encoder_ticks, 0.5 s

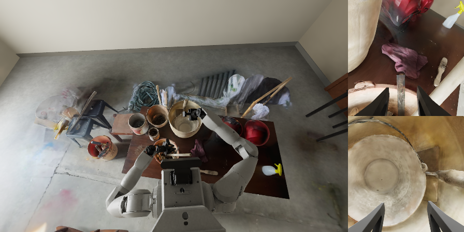R joints -52 -49 56 101 4 -39 63, 637 -143 332, 33 35 -88, 94 -5 34, 53. L joints -6 39 -24 -123 30 40 38, 376 18 249, 16 -89 -43, -90 -31 30, 35. Camera 48 35 1450, 47 -3 -88, -7 -100 0
1451,1494,2689,3202,2094,1603,2760,53,1977,2490,1780,644,2386,2500,2483,35

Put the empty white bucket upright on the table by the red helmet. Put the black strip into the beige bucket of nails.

1282,1631,2829,3009,2190,1810,2958,41,1986,2506,1760,642,2410,2489,2459,34
